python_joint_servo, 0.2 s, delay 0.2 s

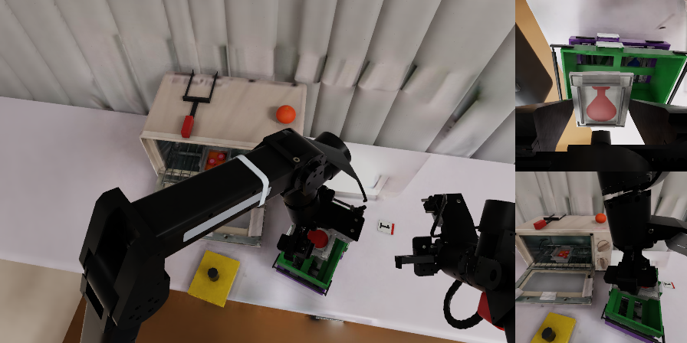R joints -12 68 51 -43 -12 -19, 292 -265 214, 50 9 -86, -19 98 -1, 30. L joints -44 120 103 -65 11 66, 308 -67 175, -6 -26 -96, 96 -29 2, 66. Camera 47 -2 793, 53 8 -84, 14 -99 0
right.servo_j([-0.207, 1.186, 0.891, -0.754, -0.207, -0.329])
right.gripper.move(0.030)
left.servo_j([-0.763, 2.086, 1.791, -1.126, 0.193, 1.146])
left.gripper.move(0.066)

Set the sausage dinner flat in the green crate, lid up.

left.servo_j([-0.781, 2.122, 1.801, -1.128, 0.210, 1.167])
left.gripper.move(0.063)
